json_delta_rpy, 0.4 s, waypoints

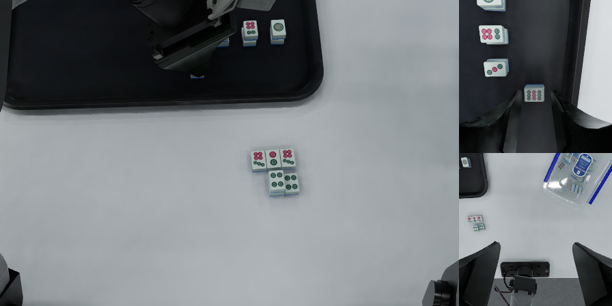R 271 -275 314, 49 0 -87, -1 -100 0, 87. L 341 27 41, 3 -57 -82, -100 -8 1, 34. Camera -114 -1 717, 43 -1 -90, 0 -100 1

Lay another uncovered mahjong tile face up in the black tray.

{"right": {"position": {"x": -0.2, "y": 0.2, "z": 0.1}}, "left": {"position": {"x": -33.7, "y": -21.5, "z": 39.6}, "rotation": {"roll": 0.2, "pitch": -0.3, "yaw": 0.3}, "grip": 0.41}}
